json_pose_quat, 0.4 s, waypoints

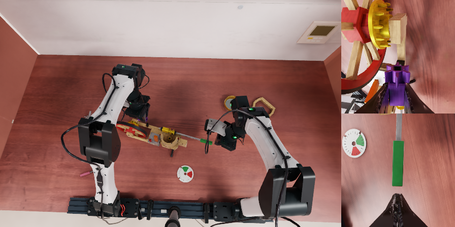R 259 -161 112, -13 35 -93, 94 -26 -23, 0. L 351 147 129, -28 -19 -94, 92 -34 -21, 16. Camera 47 17 934, 38 2 -93, 4 -100 -1
{"right": {"position": [0.259, -0.161, 0.112], "rotation": [0.185, -0.793, -0.578, -0.052], "gripper": 0.000}, "left": {"position": [0.351, 0.147, 0.129], "rotation": [0.005, -0.799, -0.577, 0.172], "gripper": 0.016}}

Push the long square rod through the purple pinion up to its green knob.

{"right": {"position": [0.259, -0.162, 0.112], "rotation": [0.184, -0.794, -0.577, -0.050]}, "left": {"position": [0.349, 0.151, 0.121], "rotation": [0.016, -0.794, -0.585, 0.166], "gripper": 0.000}}
